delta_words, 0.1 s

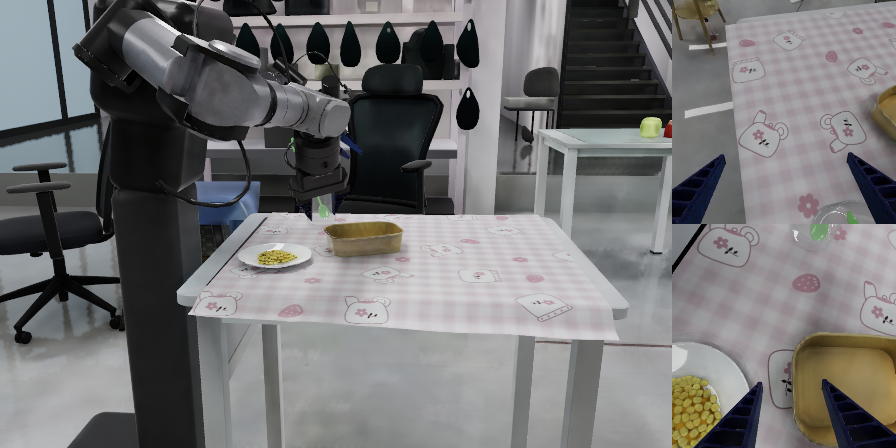R -34 328 1283, -2 79 61, 94 -19 28, 51. L 43 245 1591, 77 57 -29, -33 -3 -94, 103. Camera 418, 0 27 96, 100 1 0

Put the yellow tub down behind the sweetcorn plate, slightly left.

R right 1 up 4 away 1 tipaway 0 open 1
